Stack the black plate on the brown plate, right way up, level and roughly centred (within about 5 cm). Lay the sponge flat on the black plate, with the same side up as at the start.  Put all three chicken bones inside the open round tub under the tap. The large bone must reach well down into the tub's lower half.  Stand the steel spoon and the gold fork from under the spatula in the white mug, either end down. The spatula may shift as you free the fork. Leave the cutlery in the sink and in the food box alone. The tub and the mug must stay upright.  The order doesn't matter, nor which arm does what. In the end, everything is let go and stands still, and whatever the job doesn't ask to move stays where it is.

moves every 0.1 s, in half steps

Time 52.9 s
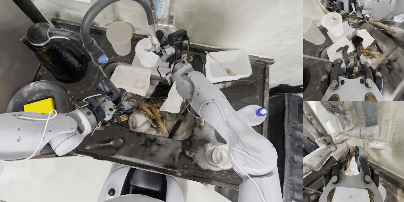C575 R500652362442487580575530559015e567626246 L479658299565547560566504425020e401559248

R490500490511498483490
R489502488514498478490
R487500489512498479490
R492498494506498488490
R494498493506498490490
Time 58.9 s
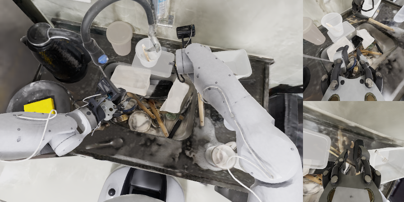C575 R543677350519584551597475505028e562599249 L479658299565547560566504425020e401559248

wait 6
R504512507
R505522513
R505522515
R503514512
R501512506
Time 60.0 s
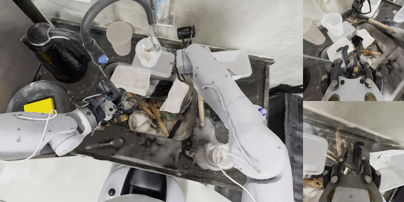C575 R545682352519584551597475505028e560603250 L479658299565547560566504425020e401559248

R500514502
R498514502
R498512502
R499512504
R501510504
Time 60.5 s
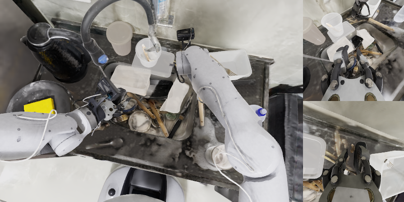C575 R545686352519584551597475505028e559606250 L479658299565547560566504425020e401559248

R500504502
hold
hold
hold
R498500502500498500473
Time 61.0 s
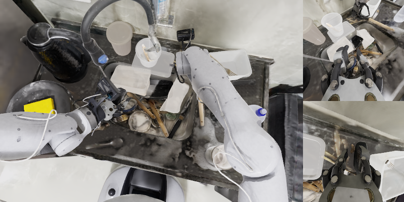C575 R545686352519584551597475505022e558607250 L479658299565547560566504425020e401559248

R498500500500498500473
R500500500500500500486
R500500500500500500491
R500500500500500500491
R500500500500500500491
R500500500500500500514
R500500500500500500512
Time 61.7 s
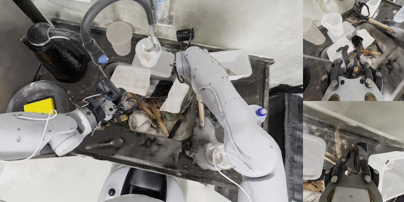C575 R545686352519584551597475506013e558607250 L479658299565547560566504425020e401559248

R500500500500500500508
hold
hold
hold
R501500506
R503500512
